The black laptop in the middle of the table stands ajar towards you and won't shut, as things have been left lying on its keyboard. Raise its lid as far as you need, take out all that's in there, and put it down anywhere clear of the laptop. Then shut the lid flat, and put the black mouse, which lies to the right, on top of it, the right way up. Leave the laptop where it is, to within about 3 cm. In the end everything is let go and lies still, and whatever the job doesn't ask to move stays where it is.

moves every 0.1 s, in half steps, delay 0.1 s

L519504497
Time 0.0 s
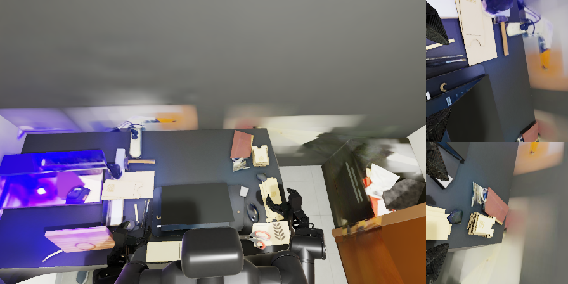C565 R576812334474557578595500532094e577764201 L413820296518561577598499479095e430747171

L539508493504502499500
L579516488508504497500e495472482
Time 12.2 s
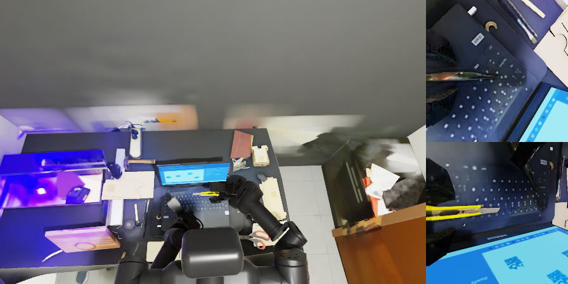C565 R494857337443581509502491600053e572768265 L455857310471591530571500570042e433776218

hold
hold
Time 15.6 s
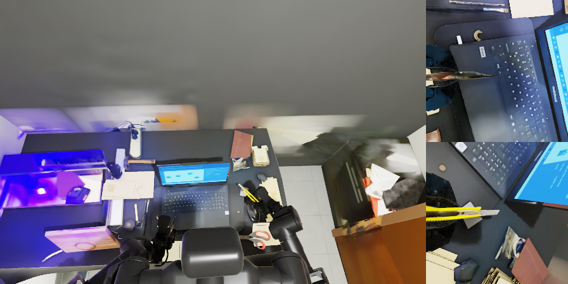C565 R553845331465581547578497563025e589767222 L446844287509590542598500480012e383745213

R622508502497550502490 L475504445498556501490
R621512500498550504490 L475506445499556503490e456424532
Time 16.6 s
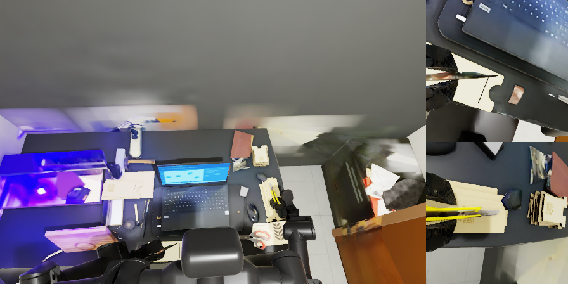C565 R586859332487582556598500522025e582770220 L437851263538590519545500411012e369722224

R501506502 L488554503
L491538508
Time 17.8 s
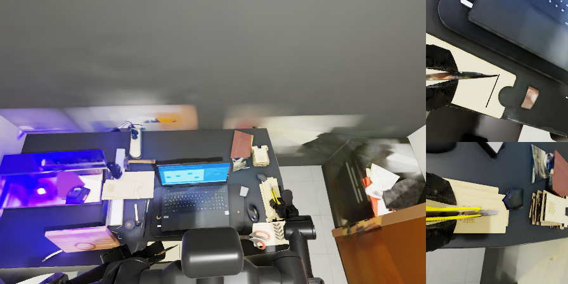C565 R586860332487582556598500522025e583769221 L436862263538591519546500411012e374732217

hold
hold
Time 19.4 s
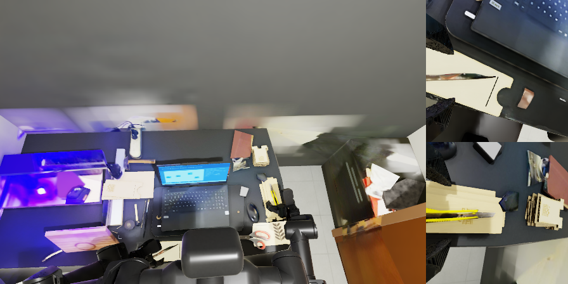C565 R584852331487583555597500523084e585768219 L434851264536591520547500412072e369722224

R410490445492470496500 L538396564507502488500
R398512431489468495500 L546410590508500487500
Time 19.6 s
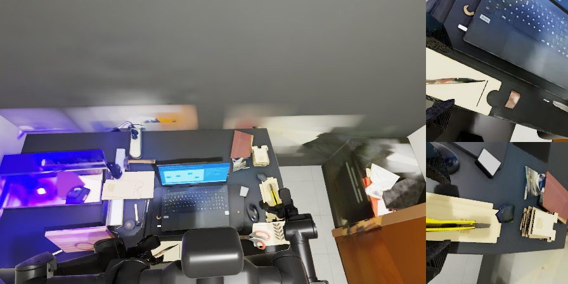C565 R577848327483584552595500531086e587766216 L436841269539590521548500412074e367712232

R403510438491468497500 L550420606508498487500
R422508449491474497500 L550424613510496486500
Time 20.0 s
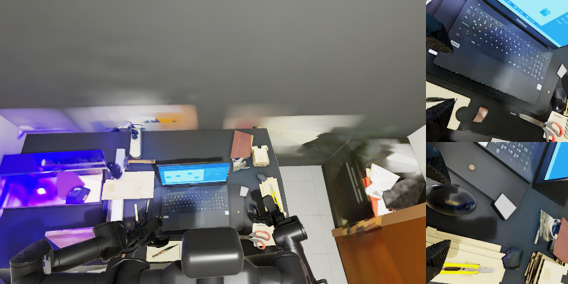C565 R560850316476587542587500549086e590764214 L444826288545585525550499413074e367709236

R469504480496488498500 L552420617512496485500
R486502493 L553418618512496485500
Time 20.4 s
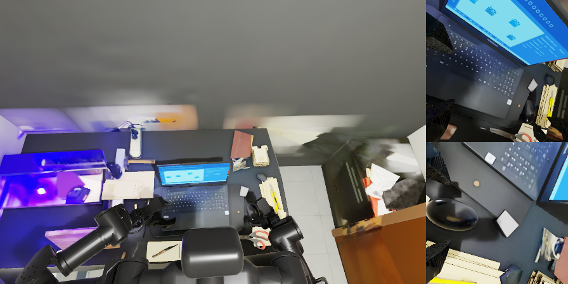C565 R555851312474589539584500555086e591763215 L453813309552580531552499415074e370726231

L546420621513494487500
L546422618512496485500
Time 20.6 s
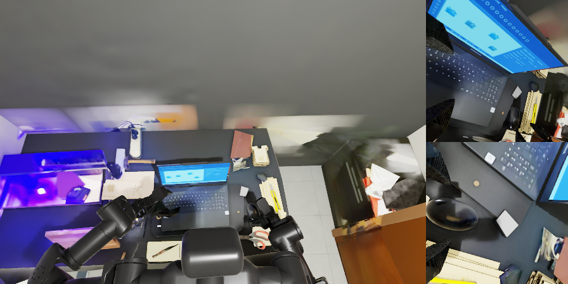C565 R555850312474589539584500555086e591763215 L457806321555576534553500416074e374736234

L546424618512496485500
L548442622508496490500
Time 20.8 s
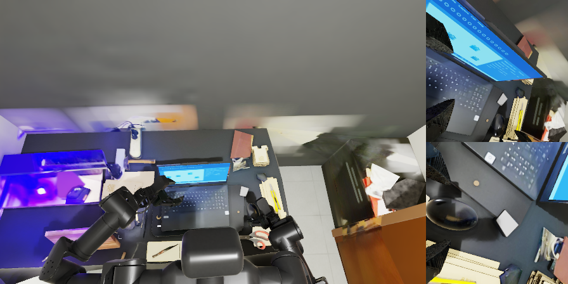C565 R555850312474589539584500555086e591763215 L462799332558572538555499416074e378742241

L551456625506498494500
L556480619
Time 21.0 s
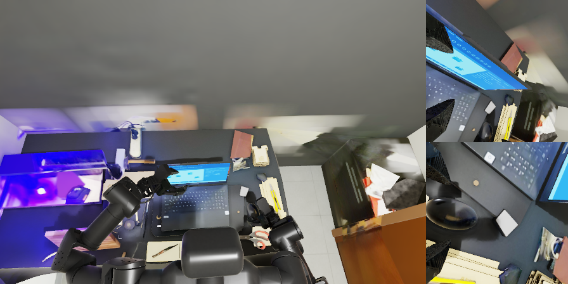C565 R555850312474589539584500555086e591764215 L466794344560570540556499417074e384746250

L558502611
L552538566
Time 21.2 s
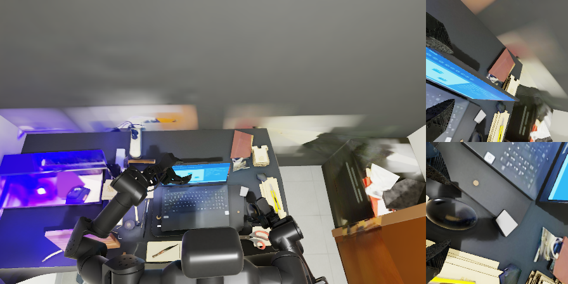C565 R555850312474589539584500555086e591764215 L471794356560568541557500418074e390749260

L544556533
L527556508e531526503
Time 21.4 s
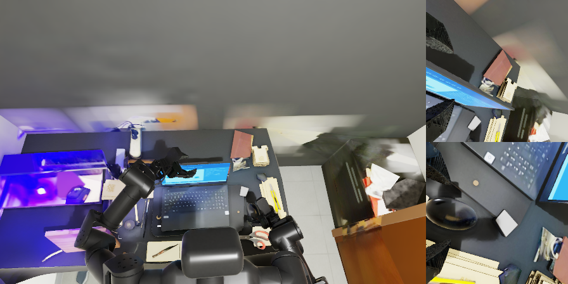C565 R555850312474589539584500555086e591764215 L476797362560568542556501417074e395751265

L519540504e523522499
L513518498
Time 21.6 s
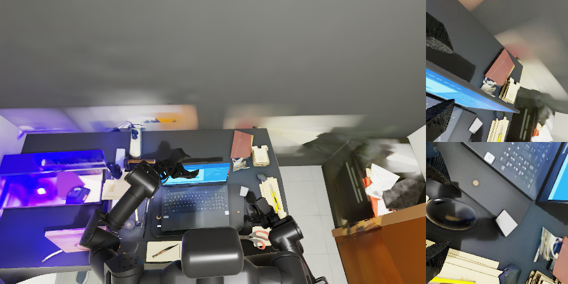C565 R555850312474589539584500555086e591764215 L478803363560568541556501417074e398753266

L507506496
L503500498
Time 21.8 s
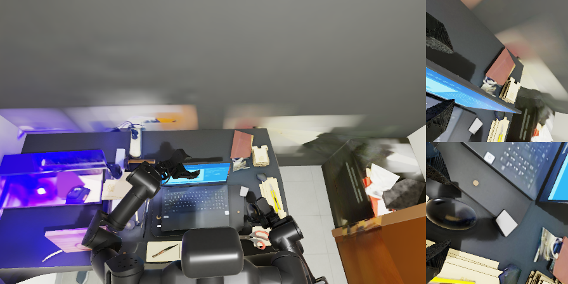C565 R555850312474589539584500555086e591764215 L479804363560568541556500417074e399754265

L503500498
L503500498
L504500499
L504500499
hold
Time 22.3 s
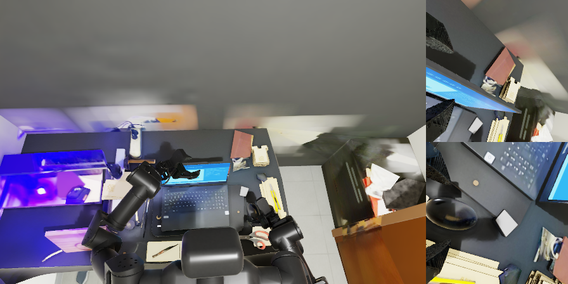C565 R555850312474589539584500555086e591764215 L479804363560568541556500417074e399754265

hold
hold
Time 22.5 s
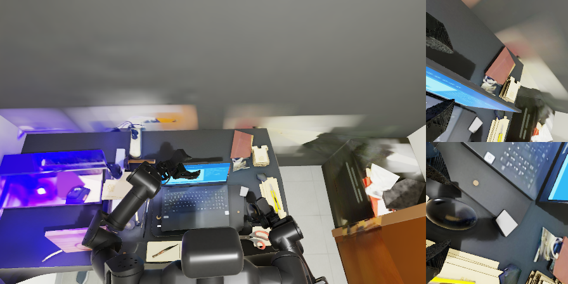C565 R555850312474589539584500555086e591764215 L479804363560568541556500417074e399754265

L502498482
L503496464
L508496430
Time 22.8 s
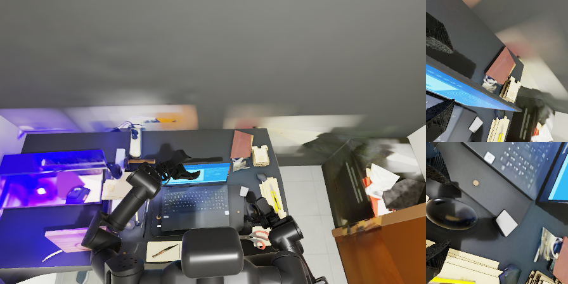C565 R555850312474589539584500555086e591764215 L479804361560568541556500417074e399755264

L512498403
L514510377
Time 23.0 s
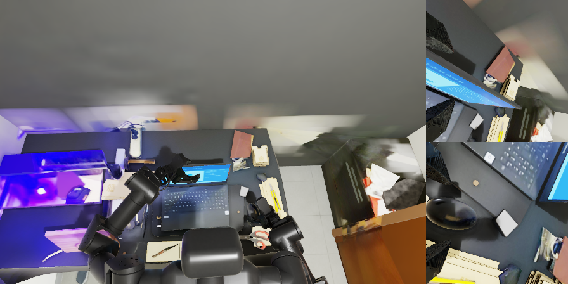C565 R555850312474589539584500555086e591764215 L479803355560568543557502418074e396755259

L515520369
R500504500500508500500 L514534367
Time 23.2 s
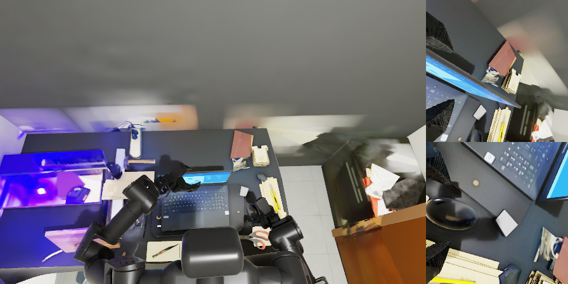C565 R555850312474589539584500555086e591764215 L480803345560567543557502418075e393756252

R501510502500514500500 L513542366494504499500
R501520502501524502500 L512554368494502499500e482498401
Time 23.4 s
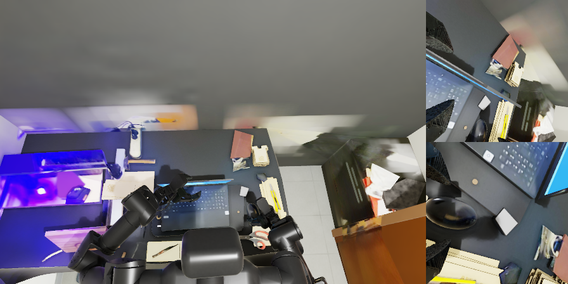C565 R555851313476588540585500552086e589764214 L481805334560567543557502418075e390756243

R505528504500532500500 L511562374e487494405
R500530500498534501500 L511574381493502500500
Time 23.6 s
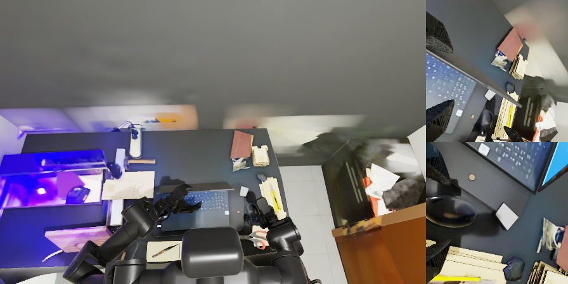C565 R556853314480588543590499545086e585766213 L482810323560567543557502418075e388756234

R498524501499532503500 L510580387493502500500
R499522503499522503500 L510590397
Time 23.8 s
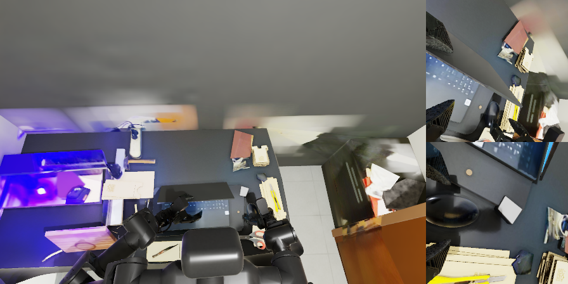C565 R556856314485588544594499534086e578768212 L482816314560567543557502418075e387754227

R500526500498512501500e492504506 L509602402493502500500
R501528502e509500510 L503612416494502502500
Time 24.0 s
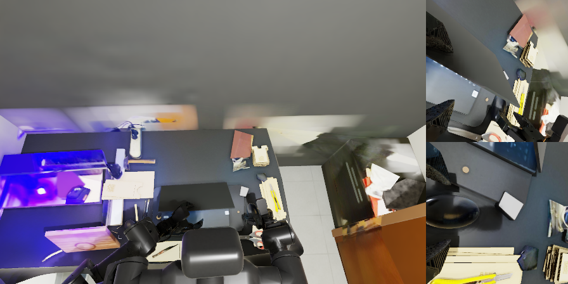C565 R556858314487588545596500528086e574769211 L484824305561567543556502417075e387753221

R501530502 L502614428
R500530500 L500608447e534524468
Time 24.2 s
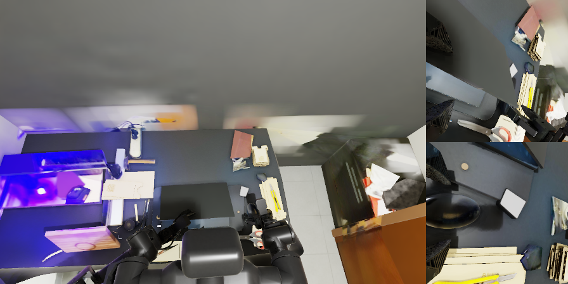C565 R556861314488588545596500526086e575770212 L484834299561567542556502417075e388754218

R499526498 L499600460e536528475
R499514498e516498506 L498576472
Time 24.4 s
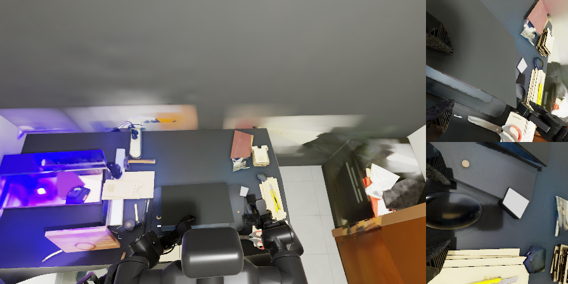C565 R556864314488588545596500527086e575770213 L484844295561567542555502417075e392757215

R500504500e521496505 L497560481
L499540491
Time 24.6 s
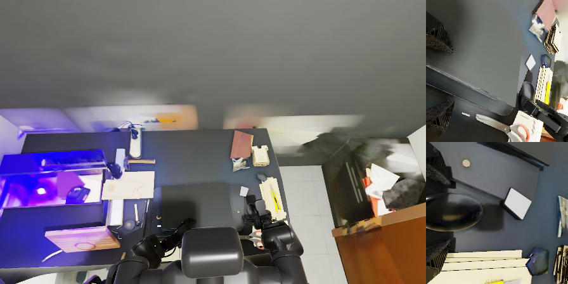C565 R555865314488588545597500526086e576770214 L484851292561568541556501417075e394759214

L499532496
L498526497
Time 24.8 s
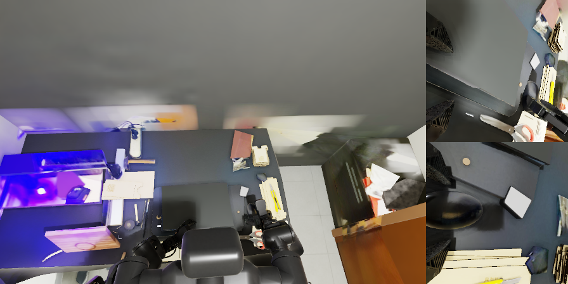C565 R556865314488588545596500527086e578769214 L484855292561568541556501417075e396760214

L498524497
Re514496503 L498516497
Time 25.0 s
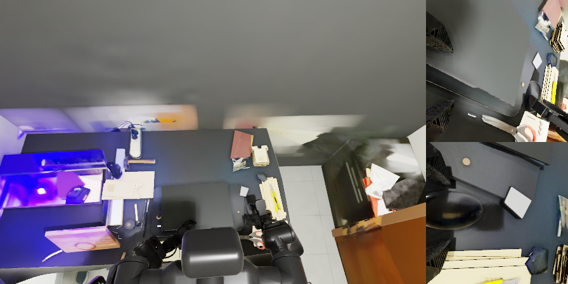C565 R556865314488588545596500527086e578769214 L484857291561568541556501417075e397761215

Re514496503 L499508498
hold
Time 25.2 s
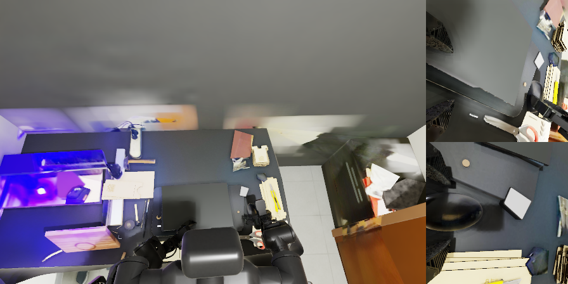C565 R556865314488588545597500526086e579769214 L484858291561568541556500417075e397761215

hold
L497504499
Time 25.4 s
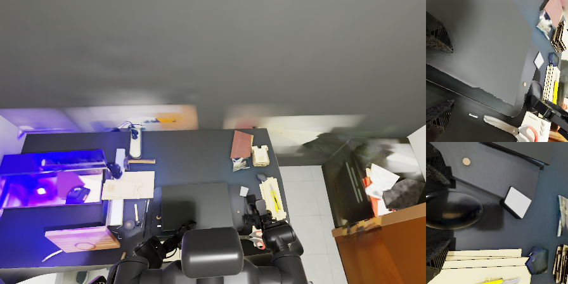C565 R556865314488588545596500527086e579769214 L485858291561568541556500417075e397761215

L497504499
L497504499
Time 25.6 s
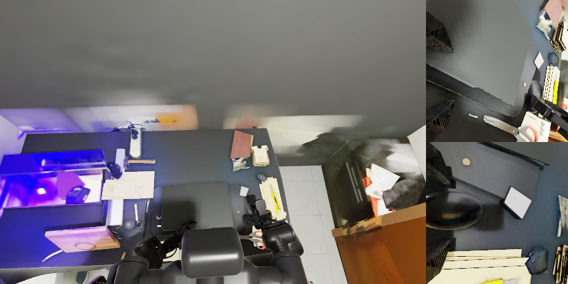C565 R556865314488588545596500526086e579769214 L485858291561568541556500417075e397761215

L498502497
L498502497
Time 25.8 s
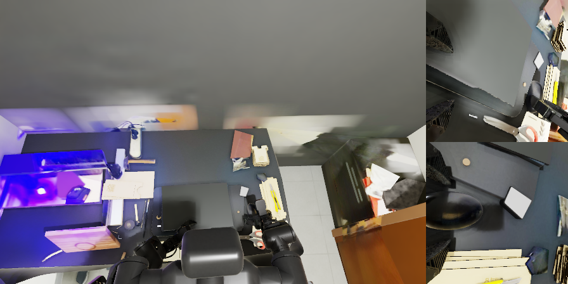C565 R556865314488588545596500526086e579769214 L485858291561568541556500417075e397761215

L498502497
L498502497
L498502497
L498502497
R499500498500500500460 L496486498
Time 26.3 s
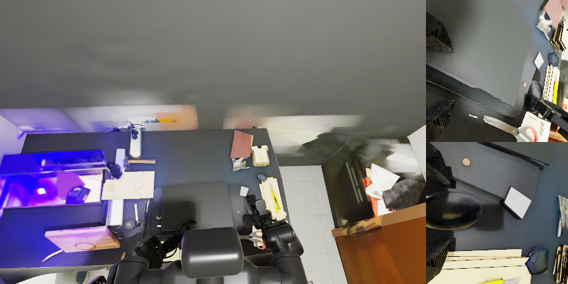C565 R556865314488588545596500526086e579769215 L485858291561568541556500417075e397761215

R499500498500500500460 L496468498
R499500498501500502461 L478438503
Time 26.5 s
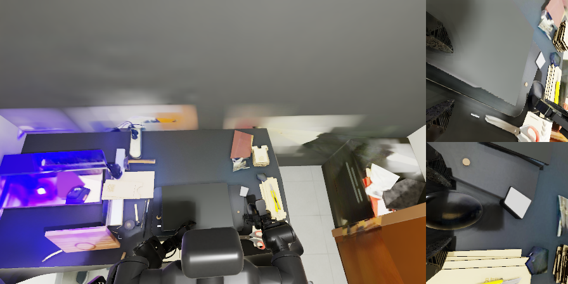C565 R556865314488588545596500526073e579769215 L483858290560569540556500417075e396760214

R500500500501500502478 L465412509
R502502496498500501489 L425426510
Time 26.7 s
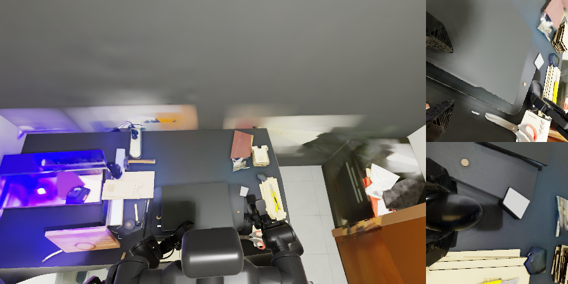C565 R555865315487588546596500527054e579769214 L480852290560570540556500417075e392756214

R503502498499500498489 L402446506
R502502499499500498489e515496504 L391462503
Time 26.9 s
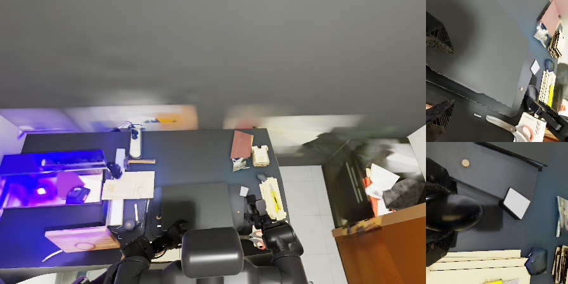C565 R555865314487588545596500527054e580769214 L471846290560569540556500417075e385749214

Re518496505 L399466503e453428498
L411478500e467442498
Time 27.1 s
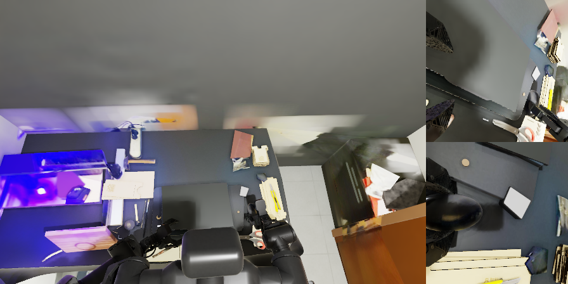C565 R556865314488588545596500526054e581769215 L460843291561568541556500417075e379741214

L423482501
L450486500
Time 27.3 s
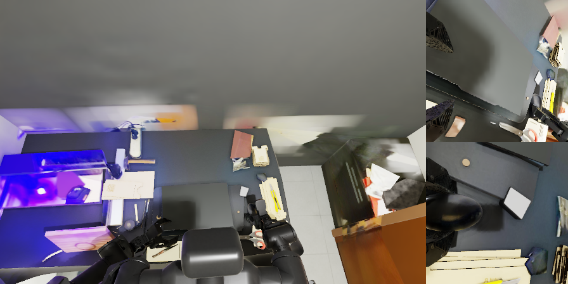C565 R556865314488588545596500527054e581768215 L451841290560569541556500417075e376735214

L468488502
L489490502
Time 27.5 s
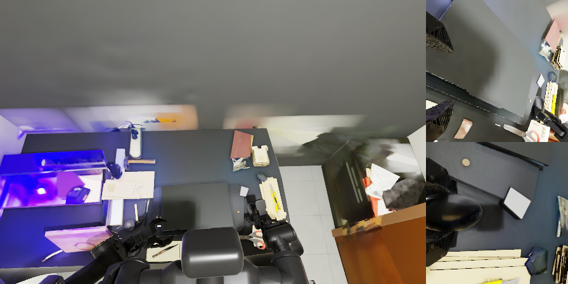C565 R556865314488588545596500527054e581768215 L446840290560569541556500417075e374732215

L499492506
L505492504
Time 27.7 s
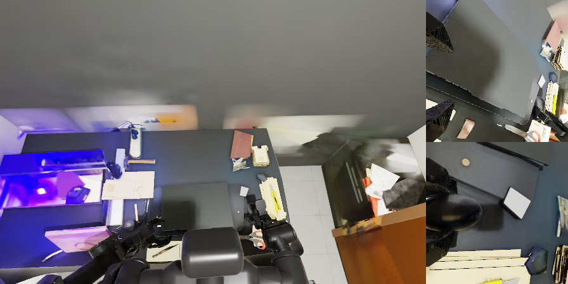C565 R556865314488588545596500527054e581768215 L445840290560569540556500417075e373731216

L506492506
L506492506
L504492507
L504494507
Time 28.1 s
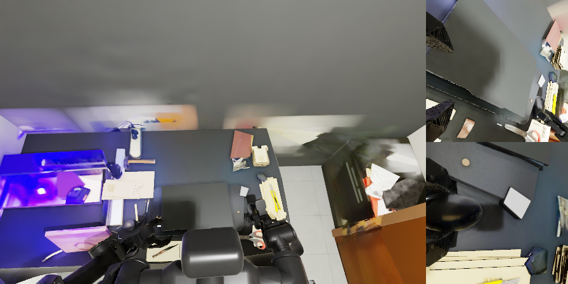C565 R556865315488588545596500527054e581768215 L445840290560569541556500417075e373731215

L502496503
L502498503
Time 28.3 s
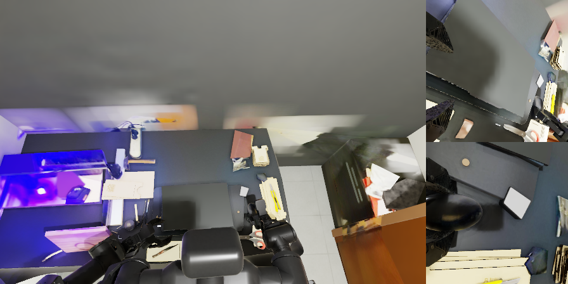C565 R556865315488588545596500527054e581768215 L445839290560568541556500417075e373731215

hold
hold
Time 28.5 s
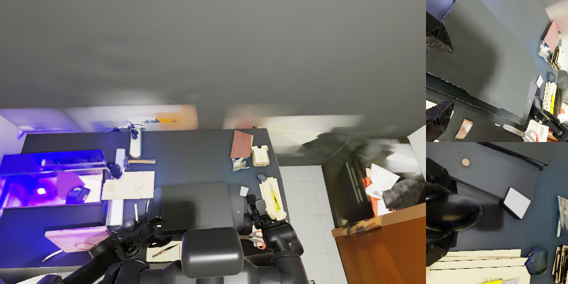C565 R556865315488588545596500527054e581768215 L445839291560568541556500417075e374731215

hold
hold
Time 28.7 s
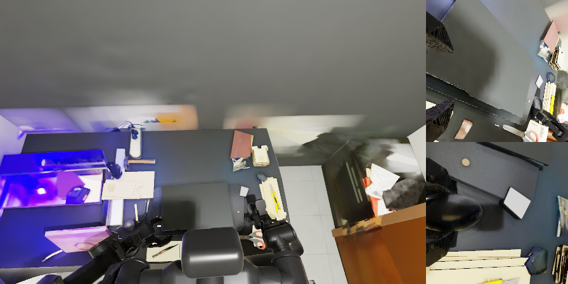C565 R556865315488588545596500527054e581768215 L445839291561568541556500417075e374731215

R501482497
R501462497
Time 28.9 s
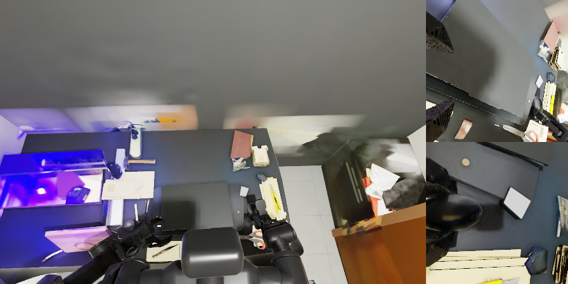C565 R556864314488589545596500527054e581768215 L445839291561568541556500417075e374731215

R486424505
R475400510503498501490
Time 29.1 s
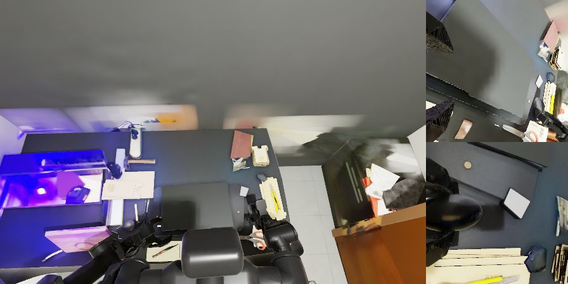C565 R556860313488589544596500526054e582768214 L445839291561568541556500417075e374731215

R424424515504486502490
R383460519504474502490
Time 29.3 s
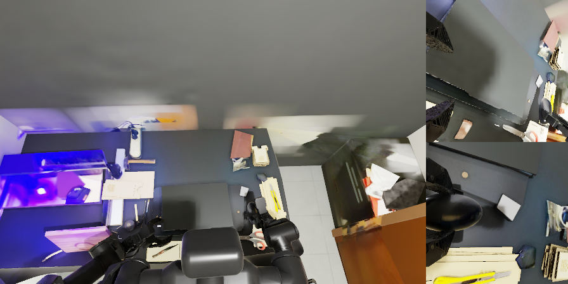C565 R553852313488589544596499528054e581768214 L445839291561568541556500417075e374731215

R354480516502470503490
R359482523504472502490
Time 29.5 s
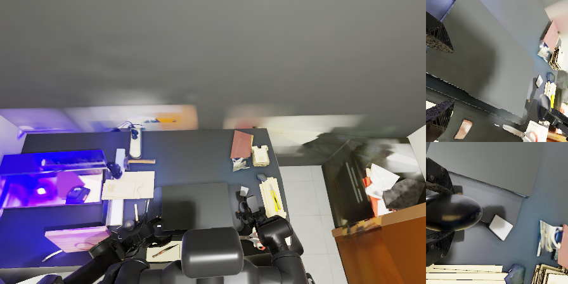C565 R541850314484589542593500537054e580770218 L445839291561568541556500417075e374731215

R358488519502472503490
R360488518504472502490
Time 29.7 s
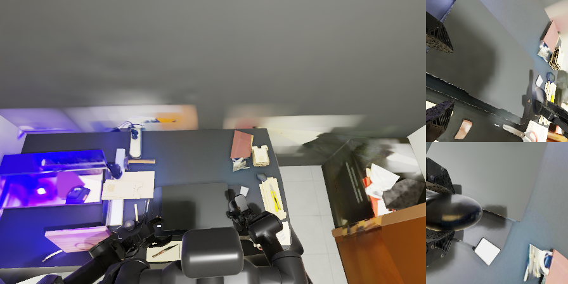C565 R527849315479589540589500546054e576772224 L445839291561568541556500417075e374731215

R361488519504472502490
R360488518501472502490e462510586
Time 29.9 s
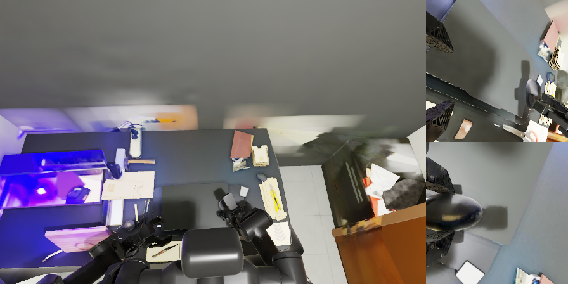C565 R514849316475589539584500554054e572774230 L445839291561568541556500417075e374731215

R380496519503474501490e467506583
R402500520503478501490
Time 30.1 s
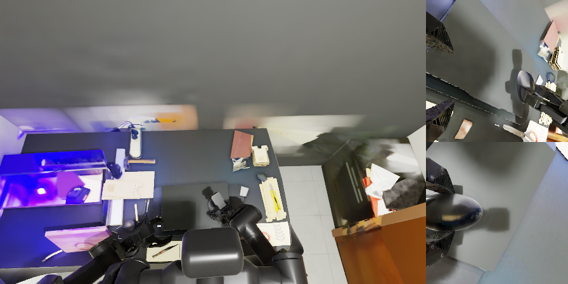C565 R500849317471589536579501561054e568775238 L445839291561568541556500417075e374731215

R447520511503488501490
R477530508
